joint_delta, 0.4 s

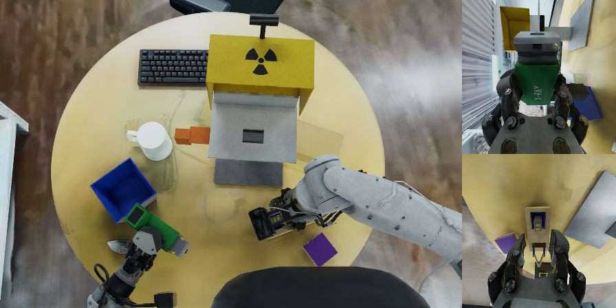R joints -16 -46 5 -107 -25 -44 69, 334 -92 116, -9 27 -96, 95 32 0, 48. L joints 84 -8 -20 -123 156 48 -34, 280 202 209, 81 -59 0, -1 -1 -100, 66. Camera 182 41 1030, 33 -1 -94, -2 -100 0

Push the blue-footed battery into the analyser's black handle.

R479488495515464503480499 L500500500500500500500464
